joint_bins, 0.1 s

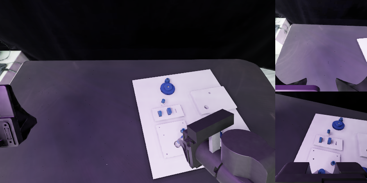R joints 20 67 31 -1 0 0, 300 -144 68, 75 26 -61, 33 -94 0, 13. L joints 1 71 71 -42 -1 1, 332 256 214, 74 2 -68, 1 -100 -2, 73. Camera 215 6 491, 55 -5 -84, -8 -100 1

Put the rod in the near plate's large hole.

128 128 128 128 128 128 0 128 128 128 128 128 128 255
